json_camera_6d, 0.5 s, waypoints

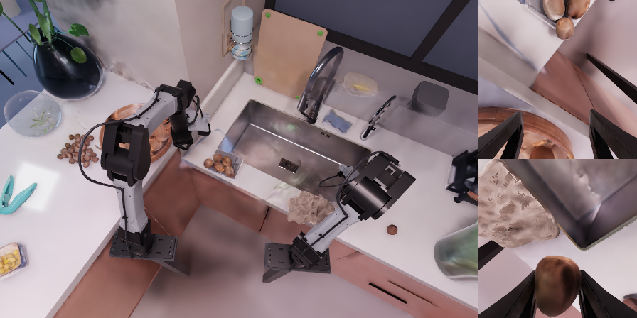R 405 148 1031, -13 46 88, 92 -26 28, 41. L -200 -70 1015, -2 46 89, 20 87 -45, 62. Camera 1094, 2 -46 -89
{"right": {"position": [0.405, 0.148, 1.031], "rotation": [-0.360, -0.845, 0.394, 0.923, -0.263, 0.279], "gripper": 0.041}, "left": {"position": [-0.200, -0.070, 1.015], "rotation": [0.980, -0.166, 0.111, 0.199, 0.872, -0.448], "gripper": 0.062}}

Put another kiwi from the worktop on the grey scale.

{"right": {"position": [0.254, 0.062, 1.052], "rotation": [-0.115, -0.915, 0.386, 0.988, -0.063, 0.143], "gripper": 0.037}, "left": {"position": [-0.348, -0.076, 0.993], "rotation": [0.989, -0.118, 0.090, 0.146, 0.886, -0.440], "gripper": 0.064}}
